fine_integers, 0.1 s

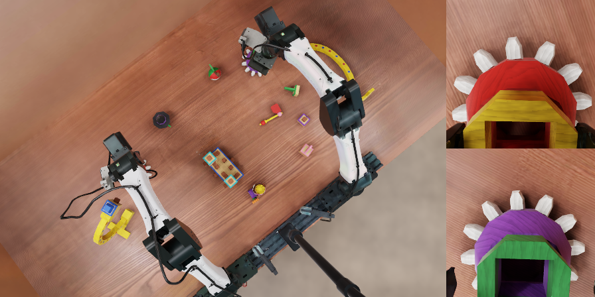R 510 -286 68, 25 11 -96, 43 -90 1, 86. L 461 275 59, 8 24 -97, 93 -38 -1, 57. Camera 253 65 1273, 7 -6 -100, -61 -79 0
51042,-28577,6813,-29877,-6849,-4149,8555,46130,27527,5946,-24715,-16565,-3019,5655

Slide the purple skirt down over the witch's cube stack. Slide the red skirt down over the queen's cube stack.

50872,-28587,6266,-29793,-6821,-3885,8628,46130,27526,5937,-24713,-16574,-3028,1564
